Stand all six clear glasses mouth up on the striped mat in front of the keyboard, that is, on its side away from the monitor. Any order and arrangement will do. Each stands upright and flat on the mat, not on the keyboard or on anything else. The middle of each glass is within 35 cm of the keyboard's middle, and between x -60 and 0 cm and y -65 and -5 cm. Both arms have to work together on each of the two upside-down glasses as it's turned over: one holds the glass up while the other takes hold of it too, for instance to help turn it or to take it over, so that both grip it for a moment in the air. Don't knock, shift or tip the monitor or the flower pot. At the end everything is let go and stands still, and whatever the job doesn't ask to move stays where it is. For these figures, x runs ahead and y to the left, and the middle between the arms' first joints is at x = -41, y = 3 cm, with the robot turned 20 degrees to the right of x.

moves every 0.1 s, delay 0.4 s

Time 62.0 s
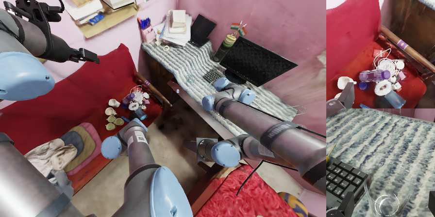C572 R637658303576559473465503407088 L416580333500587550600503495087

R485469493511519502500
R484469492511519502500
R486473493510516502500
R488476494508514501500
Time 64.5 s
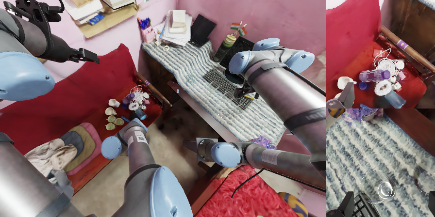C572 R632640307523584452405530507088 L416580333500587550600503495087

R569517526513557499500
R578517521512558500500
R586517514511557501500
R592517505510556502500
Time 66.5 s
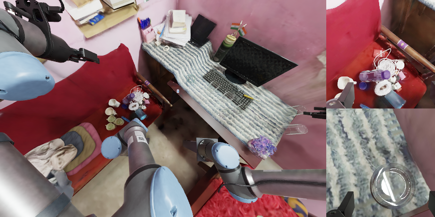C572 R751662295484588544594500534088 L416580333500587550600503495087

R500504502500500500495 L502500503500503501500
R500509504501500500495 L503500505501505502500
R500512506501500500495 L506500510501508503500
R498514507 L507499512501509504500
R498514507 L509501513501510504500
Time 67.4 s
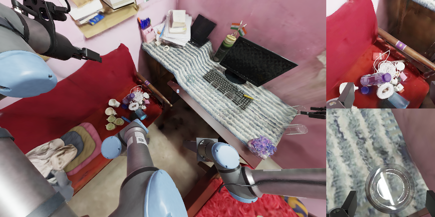C572 R751667298484588545594500535083 L418580338502586551598509482087

R497510505 L510500512501510504500
R498507503 L511499511502510504500
R498505502 L511499511502510504500
R499503501 L511499511502510504500
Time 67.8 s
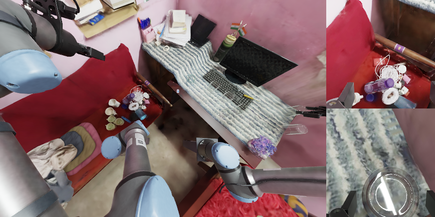C572 R750671300484588545594500535083 L422581342504585552594514470087

R499502501 L512500511501510504500
R499501501500500500460 L512499511502510504500
R499500501500500500460 L512499511502509504500
R499500500500500500460 L512500510502508503500
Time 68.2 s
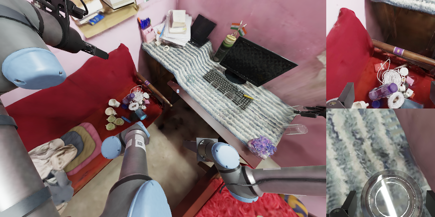C572 R750672301484588545594500535083 L425580346506584553590518460087

R499499500500500500460 L513501510501508503500
R499499500500500500460 L512500509501509503500
R499498500500500500460 L512499510502509504500
R499494500 L514495510502509504500
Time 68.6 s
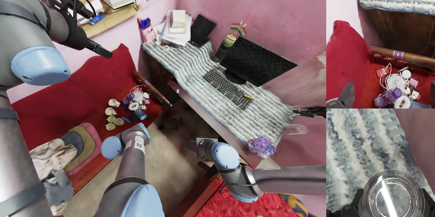C572 R750673301483588545594500535067 L430580350509584554583524450087

R498490500 L516490510502510504500
R495480501 L520485512503513505500
R492472501500500500490 L523482513504515506500
R481465502498500503490 L528477514504516506500
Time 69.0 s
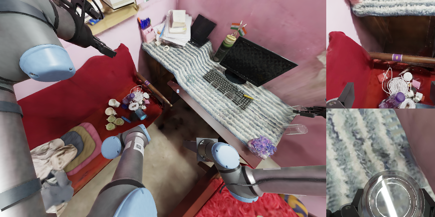C572 R749672301483588545594500535067 L435580353511583555576528442087

R474463503497500505490 L528473513503515506500
R462463505496500507490 L528470512504515506500
R456464505496500508490 L528469511504516506500
R451465506495500510490 L529468510504515506500
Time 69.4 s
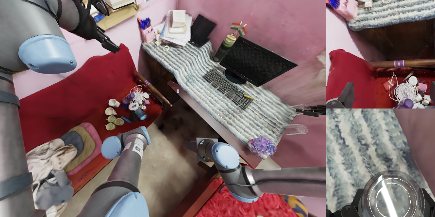C572 R745663301481588544594503535067 L444572358516581556561536430087

R452465506495499510490 L530468509504515505500
R452465507495499510490 L530468508504514505500
R452464506495499510490 L530468507504514505500
R453466506495500510490 L530469506504513505500
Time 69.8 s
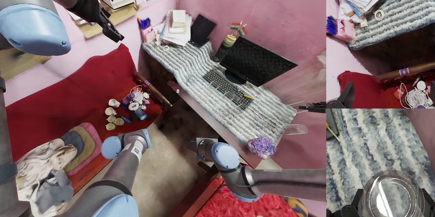C572 R731651303473588539593514534067 L453563362520580556545543422087

R455467506495500509490 L530471505504512505500
R462472506496500507490 L526475504504511504500
R468476504496500506490 L522479503503510504500
R482486502498500504490 L511488501502506502500
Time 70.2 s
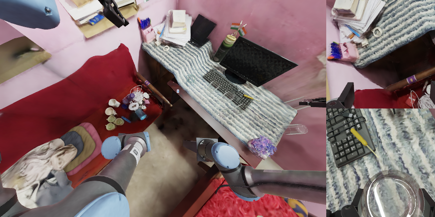C572 R711638305459585532589530533067 L465550365525579556526550418087

R492493501 L505495501501503501500
R501497501
hold
hold
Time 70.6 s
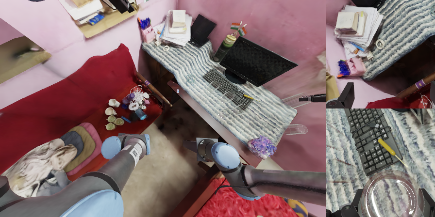C572 R701631306453584529587538532067 L472543366528578556516554417087

hold
hold
hold
hold
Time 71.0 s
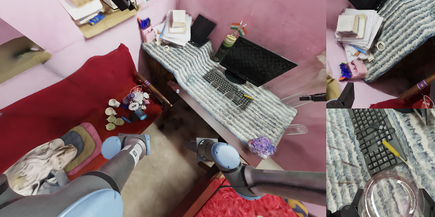C572 R701630306453584529587538532067 L472543366528578556515554418087

hold
R490503505499500502490
R465509517494499508490
R427516531486499516490
R392518538478498522490
R365519534470497524490
R351516522463496523490
R348511505457495520490
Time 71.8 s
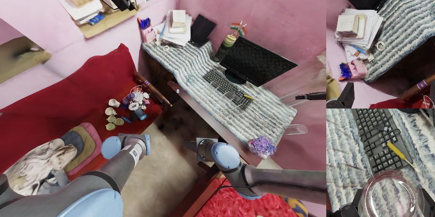C572 R690633312446581523583548530067 L472543366528577556515554418087

R356505488454494515490
R373500476455493509490
R396496470460492504490
R423494471468493501490
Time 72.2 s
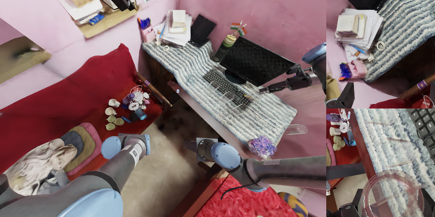C572 R638640321423563487563577504067 L472543366528577556515554418087

R454495479480495499490
R480497490491498499490
R495499497
hold
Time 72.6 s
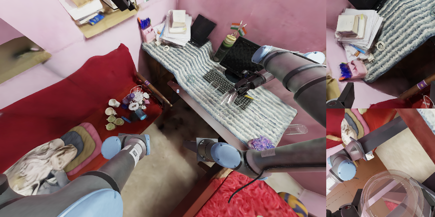C572 R598639312422540452558575468067 L472543366528577556515554418087

hold
hold
L503502501500501500500
L511508505501504501500
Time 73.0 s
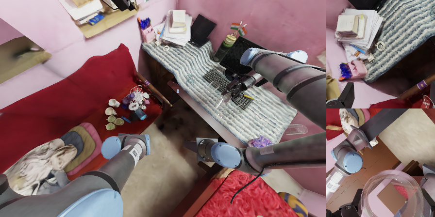C572 R593639309423537448559572464067 L473543366529577556515555418087

L523516510503510503500
L537526514505515506500
L550535515507520507500
L562543514509524508500
L573551509511527509500
L584557501512530510500
L592563490514532510500
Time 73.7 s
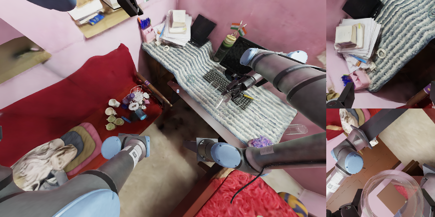C572 R593638309423537448559572464067 L484551370533576556498560420087

L596567478515534510500
L597570464516534509500
L596570450517534509500
L591570437518534508500
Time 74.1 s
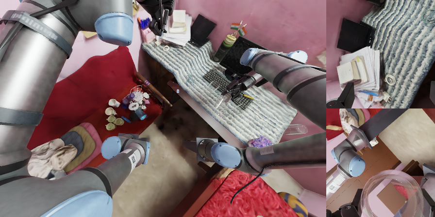C572 R593638309423537448559572464067 L513571371545572553463569437087

L583568427518533507500
L572564420518531506500
L562559416517530505500
L550553416516527504500
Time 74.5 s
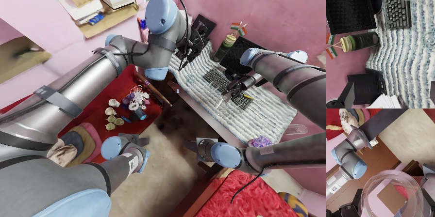C572 R593638309423537448559572464067 L548596355559567545436573476087

L538546420514524503500
L528538427513521502500
L519530439511517502500
L513522454508513501500
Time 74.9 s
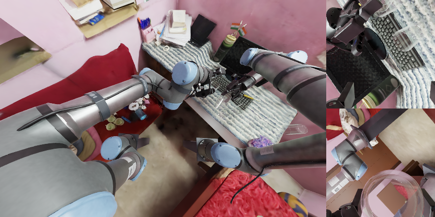C572 R593638309423537448559572464067 L574620321571562534430568522087

L507513472505507501500
L503506488502503500500
L501502497
hold
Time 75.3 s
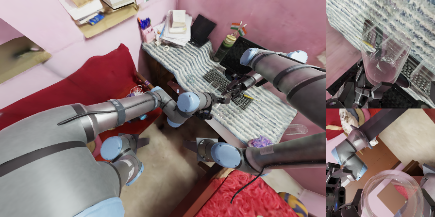C572 R593638309423537448559572464067 L580630302576559527435563543087

hold
hold
hold
hold
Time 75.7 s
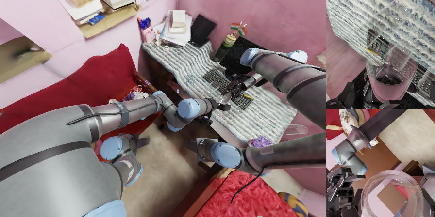C572 R593638309423537448559572464067 L581631299577559526437562546087

L504503501
L508506503
L512508504
L512509504
L512509504
L512509504
L513508504
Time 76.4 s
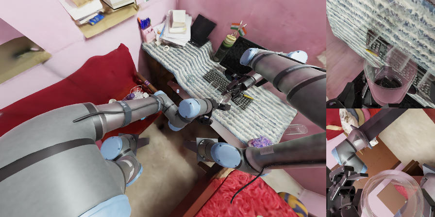C572 R593638309423537448559572464067 L584634300577559526437562546087

L513509504
L512508504
L511508504
L509505503
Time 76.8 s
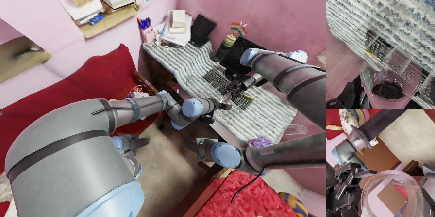C572 R593638309423537448559572464067 L588637301577559526437562546087

L507504502
L504501500
hold
L501499500500500500460
